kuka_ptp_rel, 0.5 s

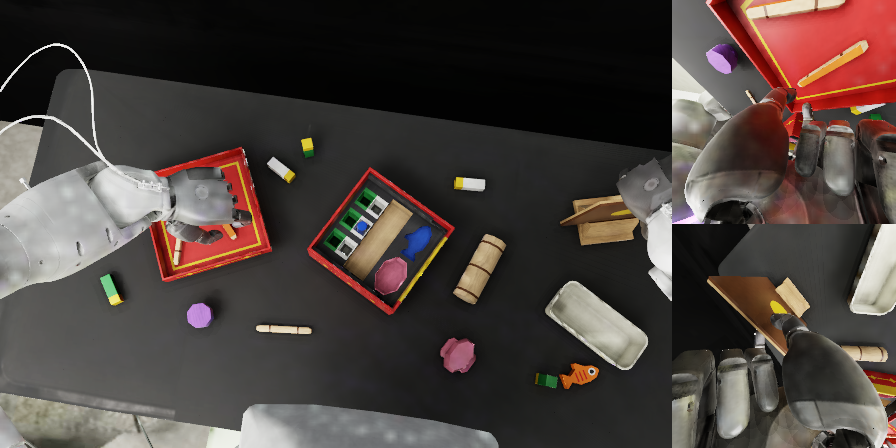R joints 121 -37 -72 79 -97 -12 -11, 546 -381 156, 20 -47 -86, -96 -28 -7, 22, tips -48 -79 195, -44 -107 194, -26 -77 96, -8 -80 90, 10 -87 79. L joints 110 -49 -62 81 -101 -27 29, 397 255 75, -9 -10 -99, 70 -71 0, 20, tips -45 81 192, -44 108 192, -25 79 99, -6 81 93, 14 87 84. Camera 257 46 1030, 19 3 -98, 18 -98 0

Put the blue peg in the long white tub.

R: PTP_REL {A1 5.61, A2 -0.74, A3 -0.67, A4 5.73, A5 0.10, A6 2.93, A7 -0.89}
R: GRIP(24.0)
L: GRIP(21.9)
